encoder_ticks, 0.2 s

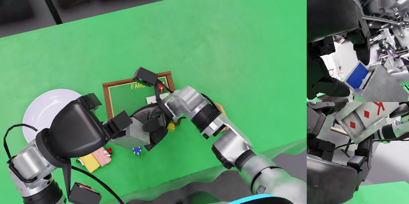R joints -46 -7 23 34 25 69 69, 245 44 226, -56 49 67, 15 85 -50, 53, tips 12 47 133, 11 111 128, -32 41 64. L joints -30 30 16 -3 16 -68 -37, 257 72 286, 44 -53 -72, 17 84 -52, 43, tips 3 -58 124, 3 -111 132, -39 -44 57. Camera 72 59 771, 38 -13 -92, -34 -94 0
1527,1967,2307,2432,2331,2834,2833,53,12,47,133,11,111,128,-32,41,64,1705,2389,2225,2018,2231,1276,1628,43,3,-58,124,3,-111,132,-39,-44,57

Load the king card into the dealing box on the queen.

1527,1968,2307,2432,2331,2834,2833,36,12,48,133,11,111,128,-32,41,64,1709,2387,2223,2011,2235,1277,1626,57,2,-57,124,2,-112,133,-39,-44,57
